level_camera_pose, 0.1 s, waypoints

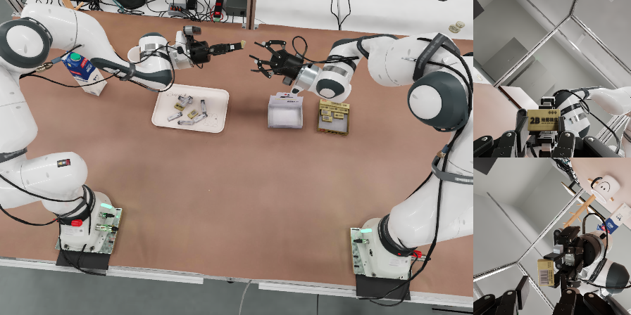R 79 791 766, -91 -15 37, -37 69 -62, 42. L 22 788 780, 97 -23 0, -17 -70 -69, 38. Camera 1085, 2 91 41, 100 -2 0
R520698442409485537463569438042 L506697445597477500483430431038

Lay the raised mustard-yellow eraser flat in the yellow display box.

R520697441408486537464569437042 L506697445597477500484429431000
